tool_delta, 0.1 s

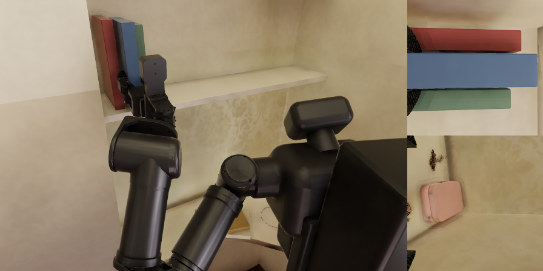R 487 723 849, -27 28 92, 96 2 27, 105. L -194 203 712, -46 -20 87, 88 0 47, 34. Camera 914, 0 48 88, 100 0 0

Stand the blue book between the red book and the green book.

L492500501500500500466
